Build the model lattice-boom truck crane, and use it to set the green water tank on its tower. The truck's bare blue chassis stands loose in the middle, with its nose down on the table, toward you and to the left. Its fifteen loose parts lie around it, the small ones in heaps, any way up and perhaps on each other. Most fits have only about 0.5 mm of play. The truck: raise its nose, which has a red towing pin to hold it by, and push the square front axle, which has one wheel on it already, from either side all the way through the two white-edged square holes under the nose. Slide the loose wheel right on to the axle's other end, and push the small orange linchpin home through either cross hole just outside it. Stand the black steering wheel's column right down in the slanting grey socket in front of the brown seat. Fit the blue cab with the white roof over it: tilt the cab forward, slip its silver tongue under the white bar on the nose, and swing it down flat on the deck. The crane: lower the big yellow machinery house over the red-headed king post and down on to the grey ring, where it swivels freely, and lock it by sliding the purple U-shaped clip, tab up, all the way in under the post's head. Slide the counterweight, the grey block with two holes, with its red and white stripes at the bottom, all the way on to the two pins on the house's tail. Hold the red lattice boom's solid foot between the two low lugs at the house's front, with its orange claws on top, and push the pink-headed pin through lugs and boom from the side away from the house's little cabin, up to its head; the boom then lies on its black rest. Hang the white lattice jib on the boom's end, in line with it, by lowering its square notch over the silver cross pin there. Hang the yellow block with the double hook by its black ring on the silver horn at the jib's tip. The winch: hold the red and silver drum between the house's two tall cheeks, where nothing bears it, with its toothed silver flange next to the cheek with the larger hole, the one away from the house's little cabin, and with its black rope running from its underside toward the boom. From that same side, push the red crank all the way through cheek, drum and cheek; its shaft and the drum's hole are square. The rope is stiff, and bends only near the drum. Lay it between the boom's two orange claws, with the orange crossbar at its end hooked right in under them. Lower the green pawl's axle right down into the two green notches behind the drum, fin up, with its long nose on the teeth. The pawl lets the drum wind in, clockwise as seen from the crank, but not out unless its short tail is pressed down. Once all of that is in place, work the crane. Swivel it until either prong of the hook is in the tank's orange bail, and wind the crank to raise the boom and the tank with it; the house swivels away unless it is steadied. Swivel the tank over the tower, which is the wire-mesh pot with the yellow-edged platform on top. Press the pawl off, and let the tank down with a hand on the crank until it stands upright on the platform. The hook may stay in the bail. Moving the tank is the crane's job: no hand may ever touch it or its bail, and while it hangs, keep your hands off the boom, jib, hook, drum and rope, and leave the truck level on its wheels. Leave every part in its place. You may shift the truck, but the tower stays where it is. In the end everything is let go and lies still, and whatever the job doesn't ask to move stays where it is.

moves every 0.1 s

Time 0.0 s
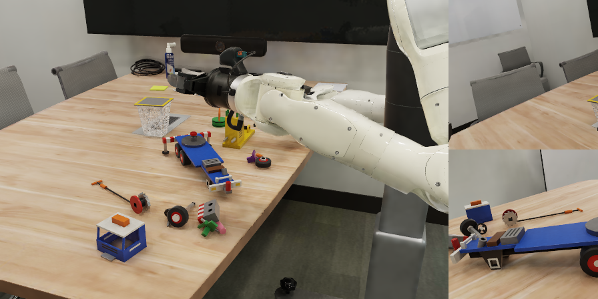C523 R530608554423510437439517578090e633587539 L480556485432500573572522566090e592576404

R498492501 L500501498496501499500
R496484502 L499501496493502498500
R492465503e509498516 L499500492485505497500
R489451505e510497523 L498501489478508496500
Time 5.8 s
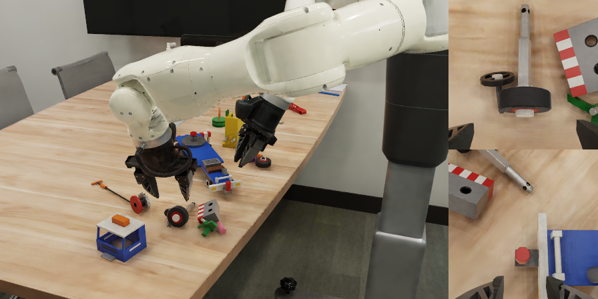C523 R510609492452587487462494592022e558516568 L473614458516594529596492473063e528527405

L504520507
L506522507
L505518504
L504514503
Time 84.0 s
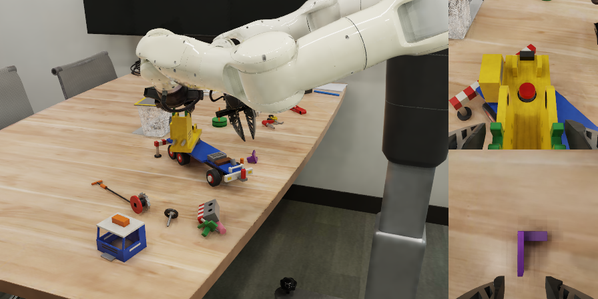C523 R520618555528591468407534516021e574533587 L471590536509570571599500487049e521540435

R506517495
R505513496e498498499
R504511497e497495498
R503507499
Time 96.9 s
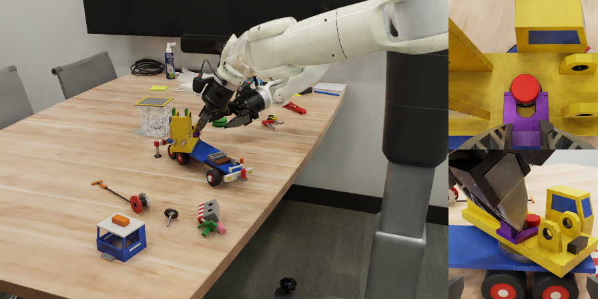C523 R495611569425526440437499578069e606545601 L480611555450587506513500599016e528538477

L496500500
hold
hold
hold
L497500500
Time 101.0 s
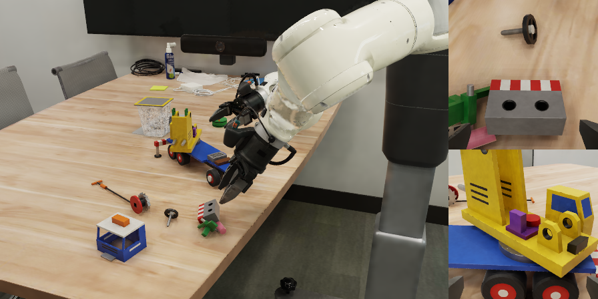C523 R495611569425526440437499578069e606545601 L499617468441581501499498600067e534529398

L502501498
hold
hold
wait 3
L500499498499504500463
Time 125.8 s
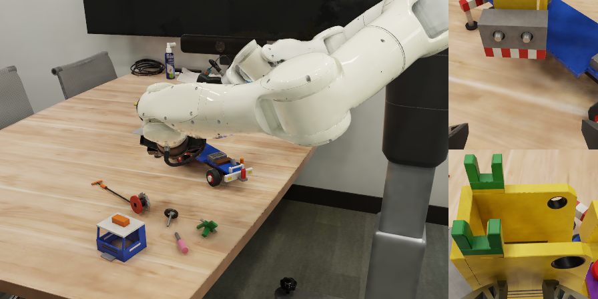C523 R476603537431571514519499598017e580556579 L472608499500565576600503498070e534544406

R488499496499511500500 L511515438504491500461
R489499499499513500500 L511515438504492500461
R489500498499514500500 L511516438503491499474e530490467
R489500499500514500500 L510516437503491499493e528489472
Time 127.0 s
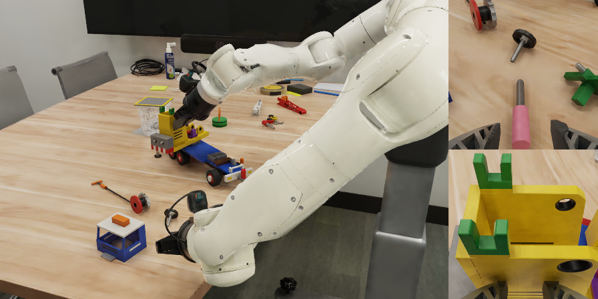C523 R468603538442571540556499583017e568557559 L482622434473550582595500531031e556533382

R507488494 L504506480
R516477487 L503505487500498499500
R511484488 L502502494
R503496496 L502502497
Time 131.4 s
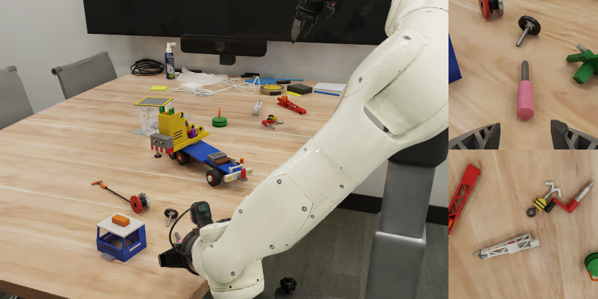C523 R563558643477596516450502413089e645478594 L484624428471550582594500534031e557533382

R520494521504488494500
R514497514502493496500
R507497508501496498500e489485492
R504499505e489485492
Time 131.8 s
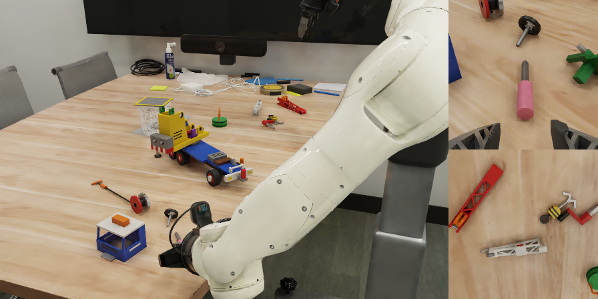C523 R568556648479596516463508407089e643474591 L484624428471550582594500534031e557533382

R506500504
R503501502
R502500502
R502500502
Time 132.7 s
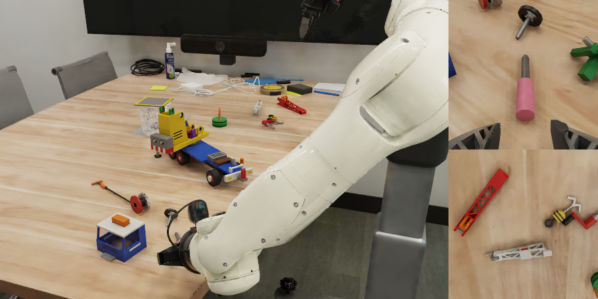C523 R569556649480597517463508408089e642472591 L483627432471555579594500534031e556534382

L494507518
L495505515
L496504512499500500500
L496503507
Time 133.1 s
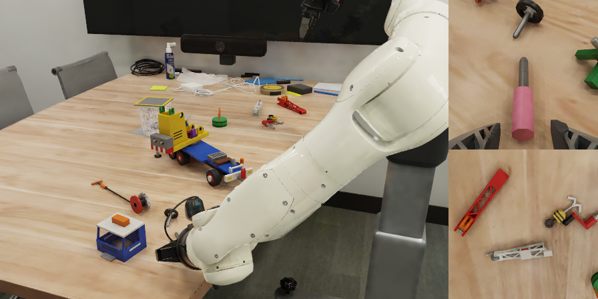C523 R569556649480597517463508408089e642472591 L481630436472557578594500534031e555536384

L497502508
L497503507
L496503507
L496503506
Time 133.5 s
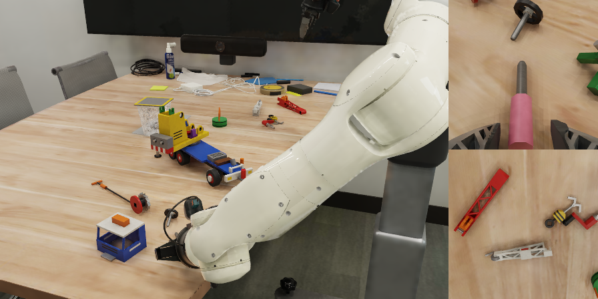C523 R569556649480597517463509408089e642472591 L481631439472557578594500534031e554538384

L496502506
L497501503500500500476
L498500502500500500476
L498499501500500500487
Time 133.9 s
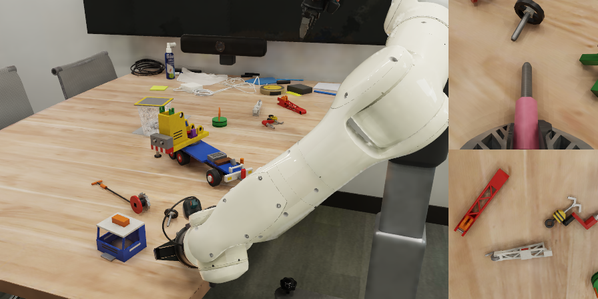C523 R569556649480597517463509408089e642472591 L480632440472557578594500534014e554539385

L499499501500500500493
L499499501500500501493
L499499501500500501493
hold
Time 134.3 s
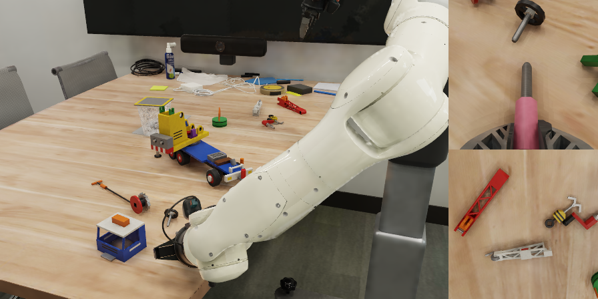C523 R569556649480597517463509408089e642472591 L480632440472557578594500534014e554539385

hold
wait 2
R500507503500502501460 L501486504
R500514506500504501460 L501472508500499500490
R500532511500509502465e485502506 L504465527501495500490
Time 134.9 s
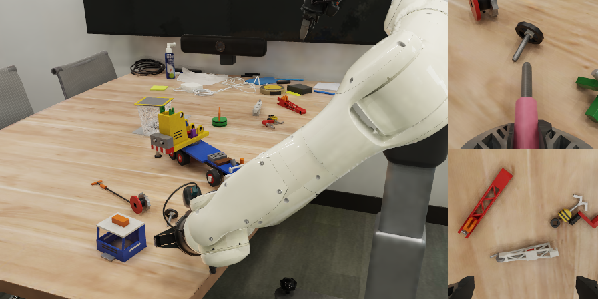C523 R569560652479596519458509410052e641475592 L479625442469557576593501537014e555533382

R499545517500514504483e479504510 L510466545501493500490
R505556520499516502494 L517468557502493500490
R503559521499517503500 L515469558501493500490
R501559521500517504500 L516475560501493500490
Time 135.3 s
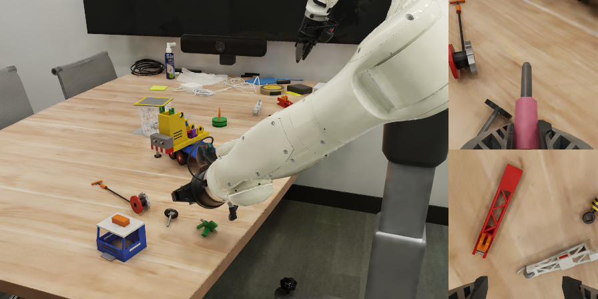C523 R569582661479595525438507422040e634482599 L483613463460557572588502548014e557526380

R500558521500517505500e487536520 L514478562502492501490
R500556520499516505500e486538518 L516487565503493500490
R502555519500515503500 L516491566503493500490
R500548517500514503500 L516495566502492500490
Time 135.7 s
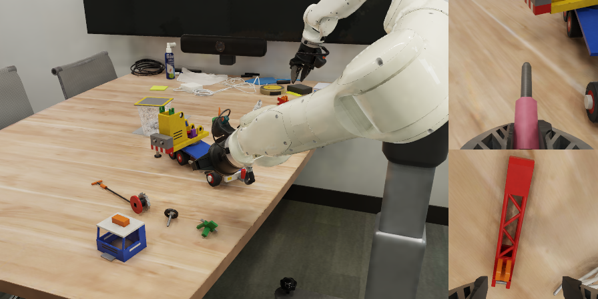C523 R569604671480593531421503439040e629497606 L488609488450556566580502559014e554537385

R500542514499512503500 L516496567503493500490e493559529
R500532512500509503500 L516497568503493500490e496564538
R502527508500507502500 L515498565503491500490
R500517505500505501500 L516499567503492501490
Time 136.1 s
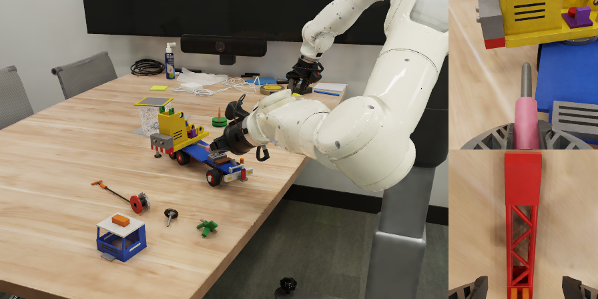C523 R569616676480592534414500449040e623506608 L493608514441553560572502569014e552560401

R500511503 L515502566502493500490
R498504501 L515504564502493500490
R498501500 L514505562502492501490e511537568
R498500499 L513507553501493500490e514528561
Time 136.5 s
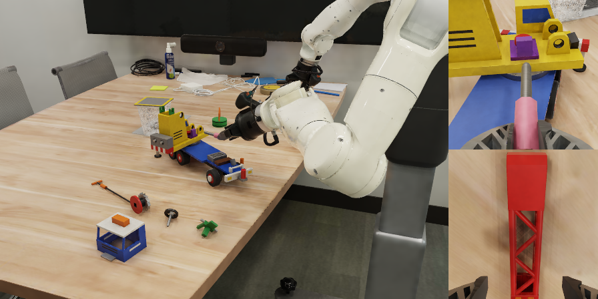C523 R569618676481592534413501450040e621507608 L498609539433551554563501577014e553577427

R498500499 L512508546501495499490
R498500499 L508507535501496500490
R498500499 L507505529501496501490
L504504519
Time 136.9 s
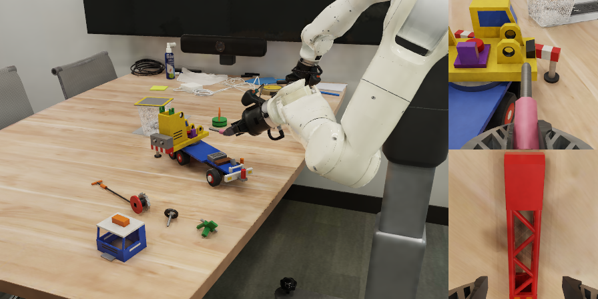C523 R569618676481592534413500450040e621507608 L501611553430550551558500581014e556581443

L503502513
L500501505
L501500502
hold
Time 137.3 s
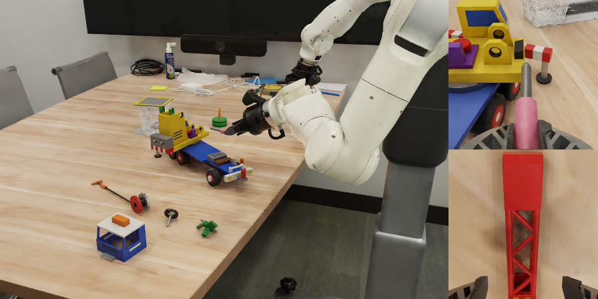C523 R569618676481592534413500450040e620508608 L502612555429550551558500581014e556581445

hold
R498511504
R496519507
R498521507
R500512504
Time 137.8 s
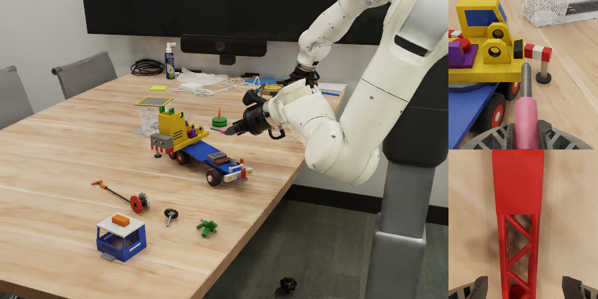C523 R567624678481592534413500450040e614512608 L502612555429550551558500581014e556581445

R500510504
R498510505
R499511504
R500508503
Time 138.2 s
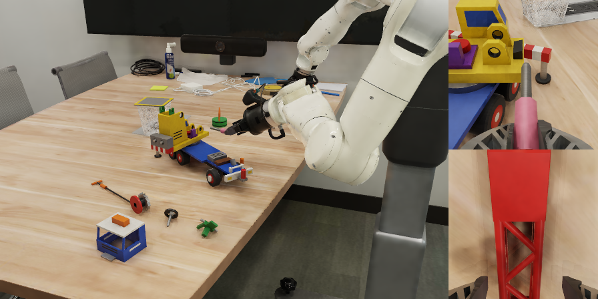C523 R566628680481592534413500450040e611515608 L502612555429550551558500581014e556581445

R500506503
R499505503
R500505502
R500505501
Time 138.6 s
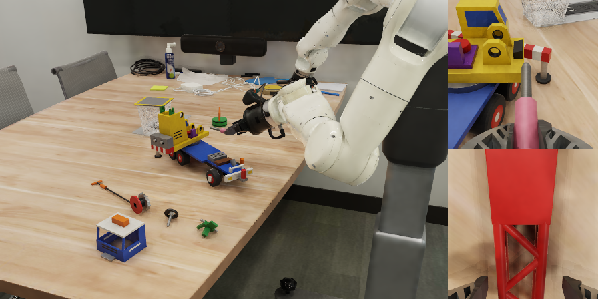C523 R566630681481592534413500450040e609518608 L502612555429550551558500581014e556581445

R500505501
R499506502
R500504501
R501501500500501500472
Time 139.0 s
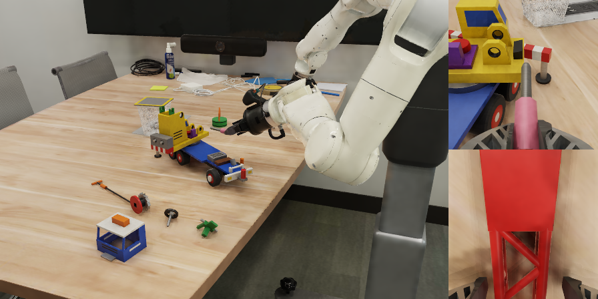C523 R566631681481592534413500451035e607519607 L502612555429550551558500581014e556581445

R501500500500501500472
R501500501500500500484
R501500501500500500489
R501500501500500500489
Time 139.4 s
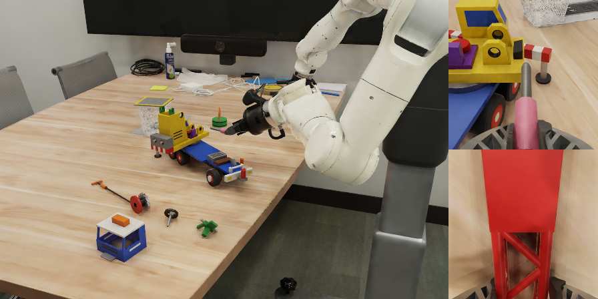C523 R566631681481592534413500451024e608519607 L502612555429550551558500581014e556581445

R501500500500500500489
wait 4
R498487497500502500490
R496475493499503500490
R481474475498509501490
R471479458498515500490
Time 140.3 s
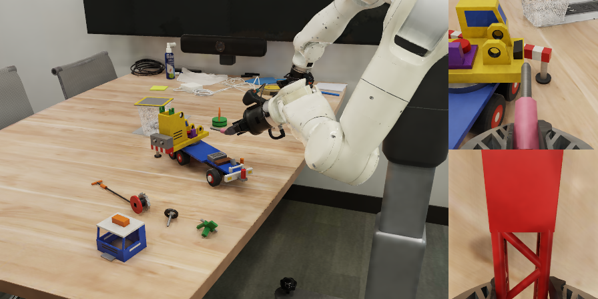C523 R563624675486592536408501461024e611512608 L502612555429550551558500581014e556581445

R462484444497516501490
R461486444497517501490e496492499
R462492443497517501490e488499498
R461496443498517501490
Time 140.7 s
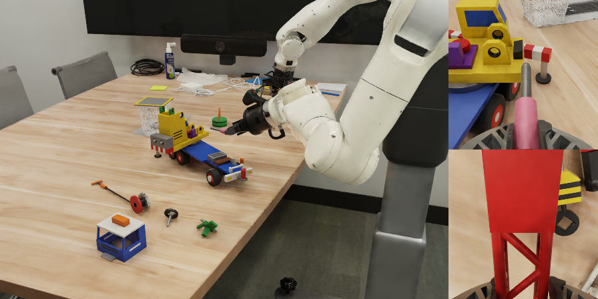C523 R549619653495593536401499488024e607508607 L502612555429550551558500581014e556581445

R464500442499516499490
R463501442499516500490
R465502443499517500490e465511488
R465502443499517499490e464515486
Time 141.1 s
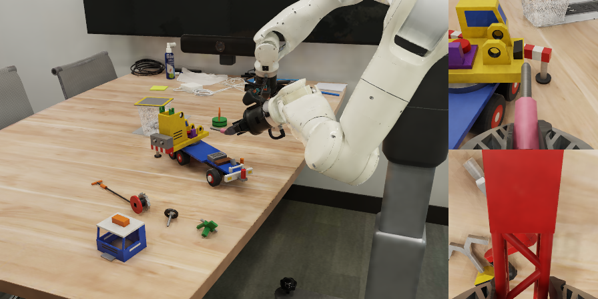C523 R536618631506593536401500515024e593510602 L502612555429550551558500581014e556581445

R464506443499517500490
R464509444500517500490
R467514446501517499490
R467518447502517499490
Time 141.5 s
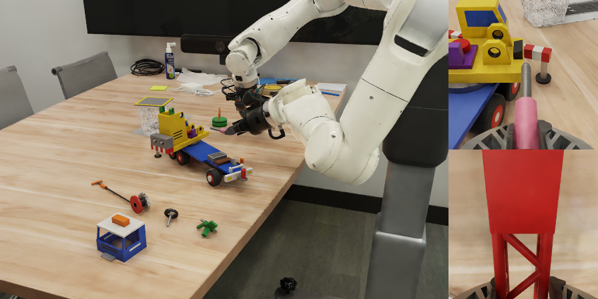C523 R522622609516593535409500541024e576517591 L502612555429550551558500581014e556581445

R475519459501513499490
R482517470500509500490
R492513488501505500490
R497511494
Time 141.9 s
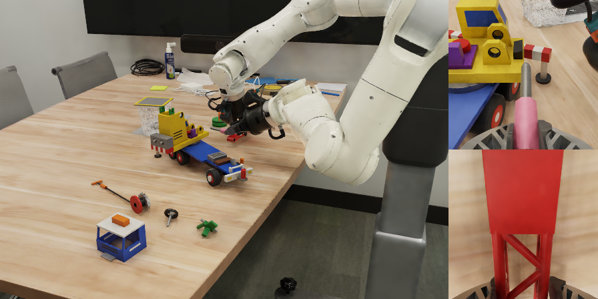C523 R516628599520592534414500551024e567525582 L502612555429550551558500581014e556581445

R500509499
R499507499
R499504498
R499503498
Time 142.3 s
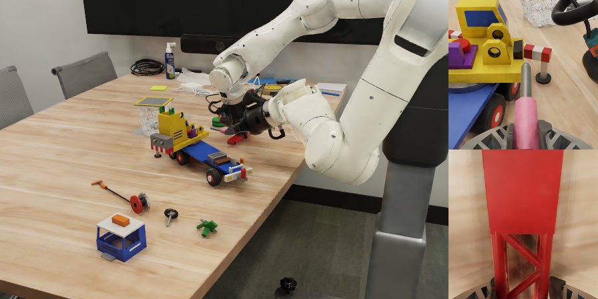C523 R516631599520592534414500551024e567527581 L502612555429550551558500581014e556581445

R499502498
R499501498
R499500498
R499500498
R499500498
hold
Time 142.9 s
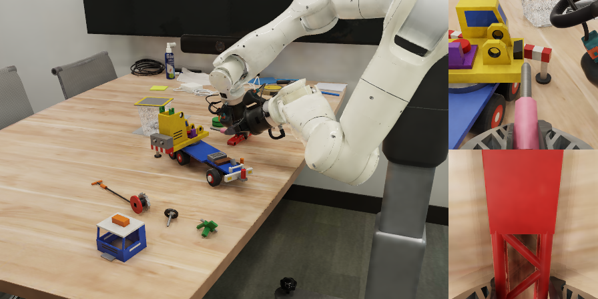C523 R516631599520592534414500551024e567527581 L502612555429550551558500581014e556581445

hold
hold
hold
R500500500500500500514
R500500500500500500508
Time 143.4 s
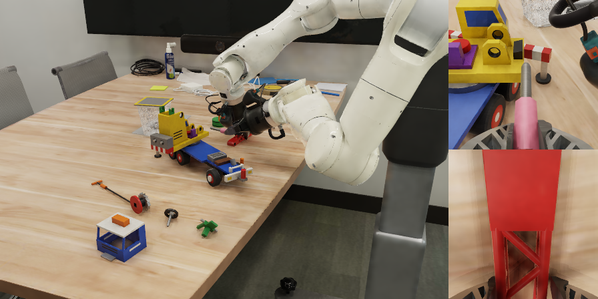C523 R516631599520592534414500551027e567527581 L502612555429550551558500581014e556581445

hold
hold
hold
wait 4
R498488496499500501500
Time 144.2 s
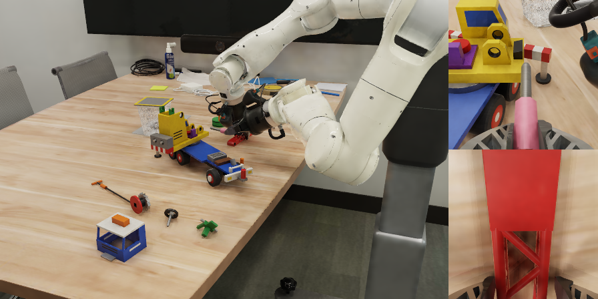C523 R516631599520592534414500551032e567527581 L502612555429550551558500581014e556581445

R495477493498500501500
R497478498490501506500
R501487504483501510500
R506492511479501513500
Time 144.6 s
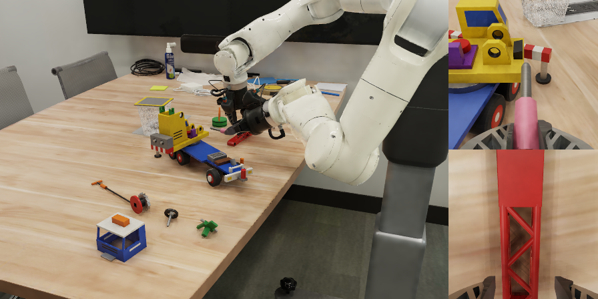C523 R515624597510598516414500550032e575521590 L502612555429550551558500581014e556581445

R505494508476501515500
R507494510476502514500
R507495510476501514500
R507496510477501514508
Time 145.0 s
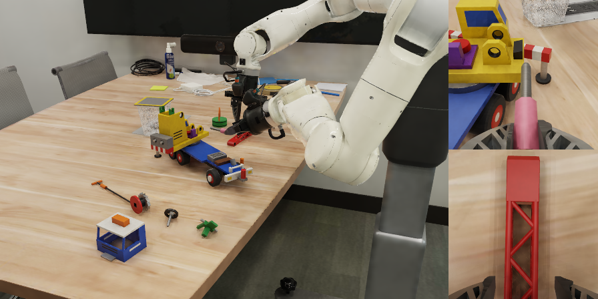C523 R516621599488597480413500549033e592522602 L502612555429550551558500581014e556581445

R508497513479502513508
R507498511482502510505
R507499510484502508500e514518502
R505499508487501507500e509517500
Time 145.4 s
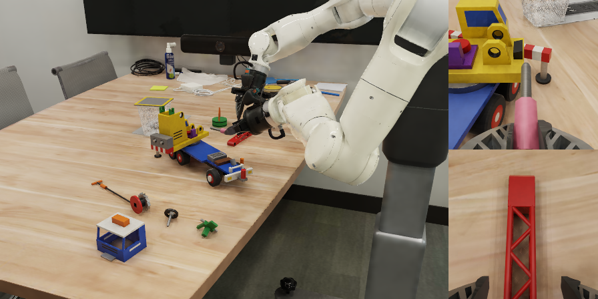C523 R518619602475587457413500550039e599527604 L502612555429550551558500581014e556581445

R505500508490502506500
R504500505493501503500
R504501505496501501500
R501501502
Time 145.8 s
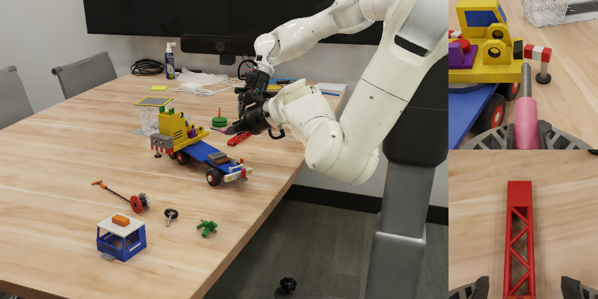C523 R519619604469580448414500551039e600531604 L502612555429550551558500581014e556581445

hold
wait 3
R498510494
R495518489
R494519487
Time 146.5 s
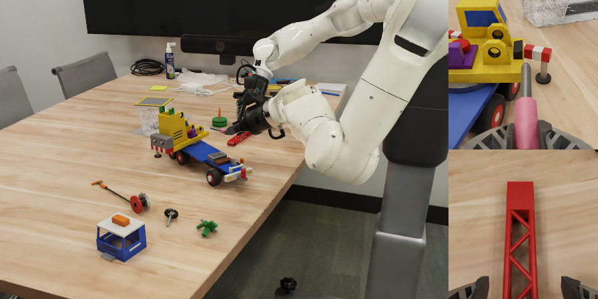C523 R517623601469580448414500551039e598533603 L502612555429550551558500581014e556581445

R496515491
R497512494
R498511495
R498508497
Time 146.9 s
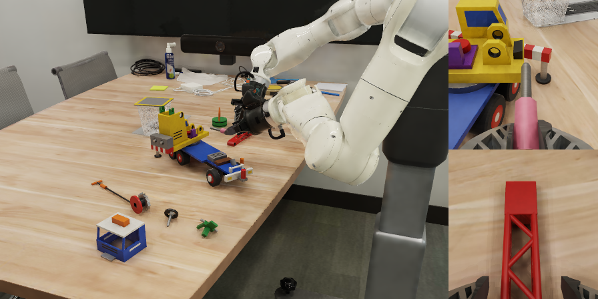C523 R516627598469580448414500551039e596535601 L502612555429550551558500581014e556581445

R499506498
R499505498
R499506498
R499506498
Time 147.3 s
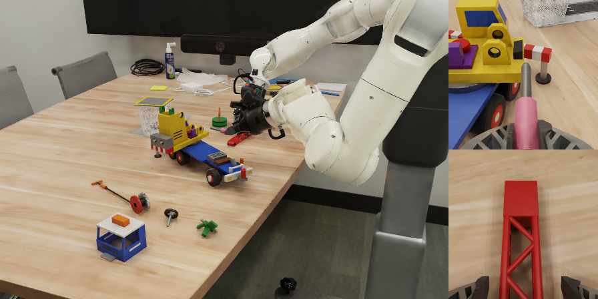C523 R515629597469580448414500551039e595536600 L502612555429550551558500581014e556581445

R499505498
R499505498
R500504499
R501502500501500500473
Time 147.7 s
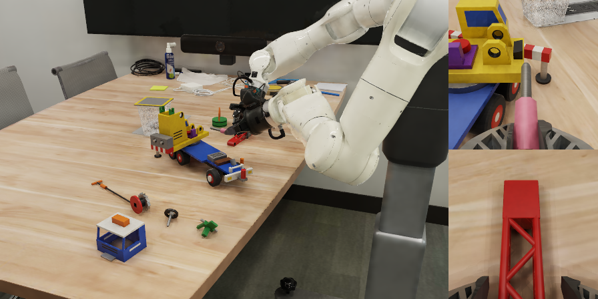C523 R515631596469580448414500551034e594537600 L502612555429550551558500581014e556581445

R501501501501500500473
R501500502500500500484
R501500503500500500489
R501500501500500500489
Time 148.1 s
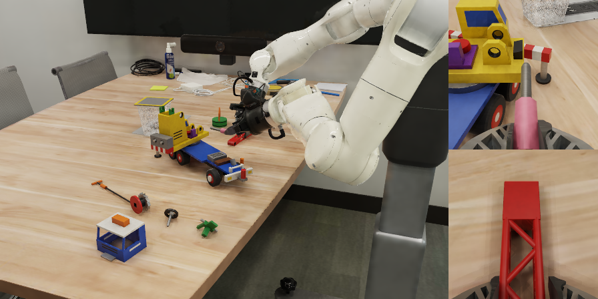C523 R515631596469580448414500551024e594537600 L502612555429550551558500581014e556581445

R500500499500500500489
hold
hold
hold
hold
